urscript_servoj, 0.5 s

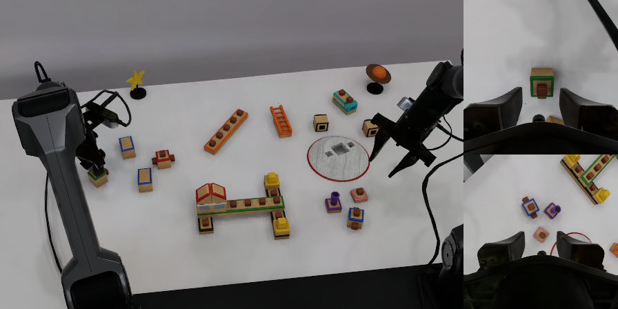R joints -9 100 -54 29 57 20, 279 -250 149, -4 39 -92, 70 66 25, 44. L joints 12 127 -84 -11 47 72, 422 367 66, 10 -14 -98, 80 60 0, 43. Camera -489 151 1047, 68 -7 -73, -11 -99 0
servoj([-0.1615, 1.7499, -0.9353, 0.5019, 0.9886, 0.3483]) # right
rq_move(143) # right
servoj([0.2048, 2.2242, -1.4682, -0.1971, 0.8271, 1.2650]) # left
rq_move(143) # left

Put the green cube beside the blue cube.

rq_move(142) # right
servoj([0.2050, 2.2284, -1.4682, -0.1919, 0.8148, 1.2597]) # left
rq_move(140) # left
